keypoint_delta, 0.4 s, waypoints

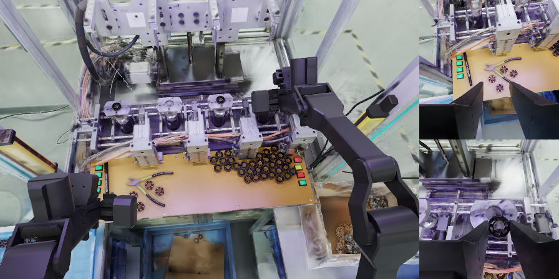R 204 636 462, -9 75 66, 99 0 13, 21. L -233 599 161, 3 79 61, 100 0 -5, 31. Camera 832, 1 89 45, 100 -1 0

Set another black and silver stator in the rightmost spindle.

R497500500506500500493500499 L500500500505500500496500500
